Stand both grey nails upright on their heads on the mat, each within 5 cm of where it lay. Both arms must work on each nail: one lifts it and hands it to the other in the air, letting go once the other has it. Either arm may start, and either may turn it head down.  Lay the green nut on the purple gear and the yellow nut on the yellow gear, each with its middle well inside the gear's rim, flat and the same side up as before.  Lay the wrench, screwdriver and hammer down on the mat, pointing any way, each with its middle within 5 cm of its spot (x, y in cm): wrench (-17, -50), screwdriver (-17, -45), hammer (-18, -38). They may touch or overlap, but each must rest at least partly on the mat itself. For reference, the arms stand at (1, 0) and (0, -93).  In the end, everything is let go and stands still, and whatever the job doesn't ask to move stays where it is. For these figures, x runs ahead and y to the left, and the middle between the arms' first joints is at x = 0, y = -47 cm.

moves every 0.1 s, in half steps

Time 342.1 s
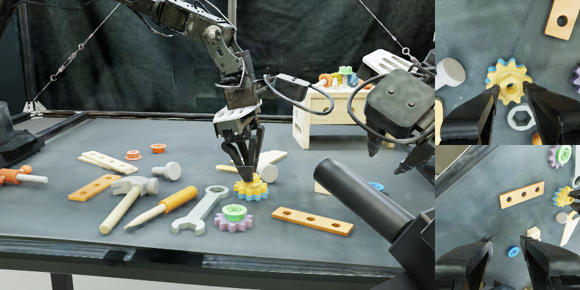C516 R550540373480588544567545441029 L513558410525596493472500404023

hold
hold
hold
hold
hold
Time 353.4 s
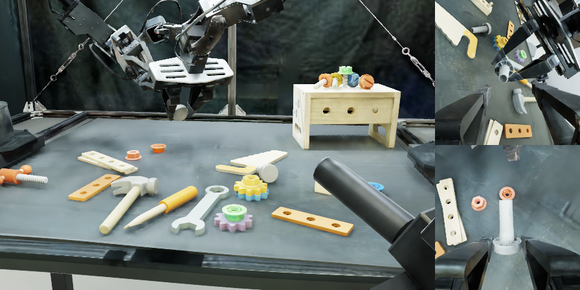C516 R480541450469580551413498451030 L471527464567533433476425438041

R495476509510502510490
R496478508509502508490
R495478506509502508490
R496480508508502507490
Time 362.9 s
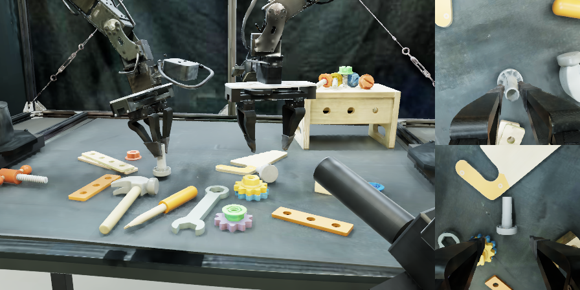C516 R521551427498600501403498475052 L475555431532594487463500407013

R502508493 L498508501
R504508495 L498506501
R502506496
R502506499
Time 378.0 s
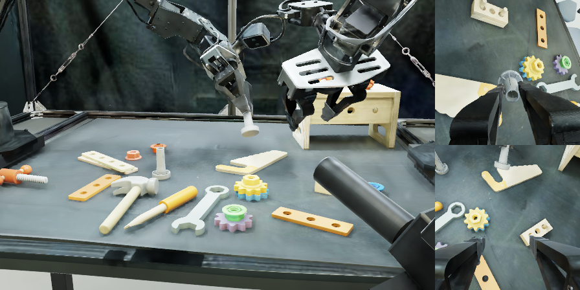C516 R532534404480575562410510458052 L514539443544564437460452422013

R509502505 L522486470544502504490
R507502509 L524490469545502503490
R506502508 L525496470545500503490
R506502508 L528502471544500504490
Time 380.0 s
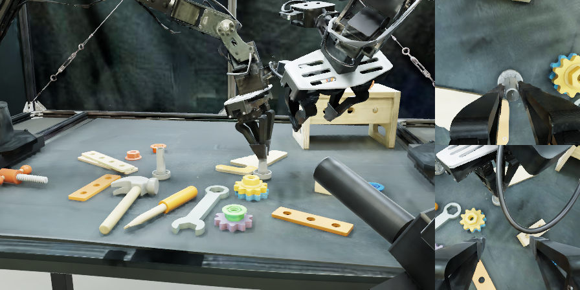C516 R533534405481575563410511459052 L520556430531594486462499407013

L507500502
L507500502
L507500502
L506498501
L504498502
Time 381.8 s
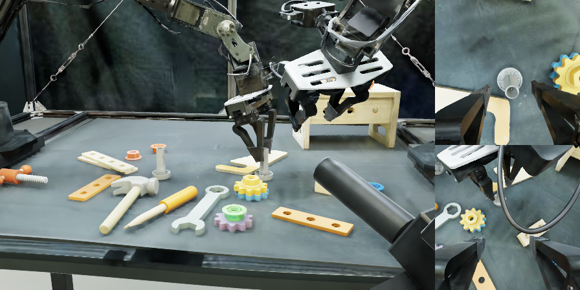C516 R533534405481575563410511459052 L520556430530594487462499407041

L467390513
L450368521498500494500
L459410519
L475458517
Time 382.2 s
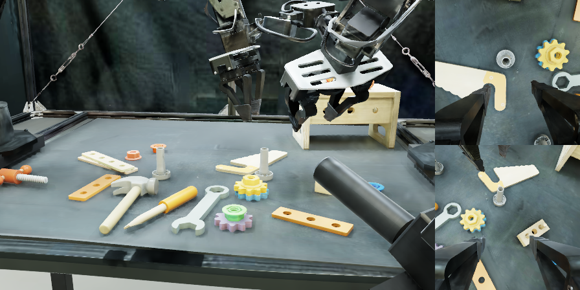C516 R533534405481575563410511459052 L515538432532594486462499407041

L489490511
L492496509
L493492508
L493492508
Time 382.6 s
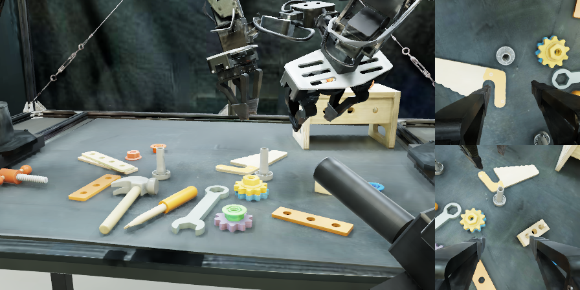C516 R533534405481575563410511459052 L513538432531594486462499407041

L498494507
L500494503
hold
hold
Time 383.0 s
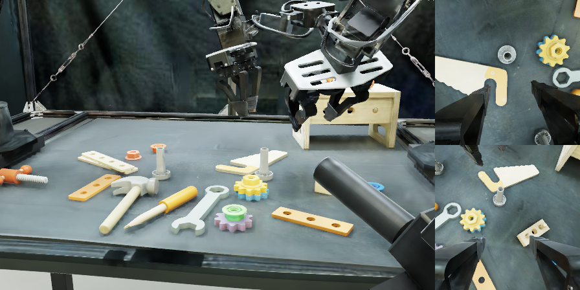C516 R533534405481575563410511459052 L513537433532594486462499407041

hold
hold
hold
hold
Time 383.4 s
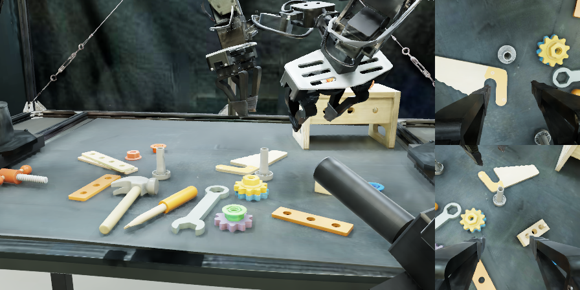C516 R533534405481575563410511459052 L513537433532594486462499407041

hold
hold
hold
hold
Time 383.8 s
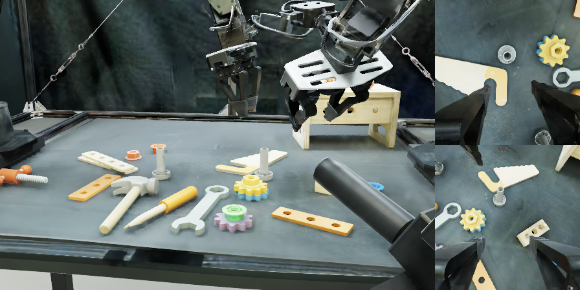C516 R533534405481575563410511459052 L513537433532594486462499407041

hold
hold
hold
hold
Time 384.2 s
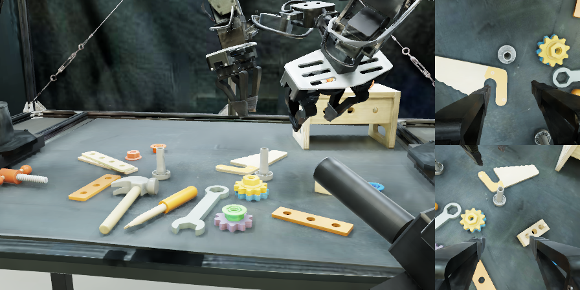C516 R533534405481575563410511459052 L513537433532594486462499407041

done
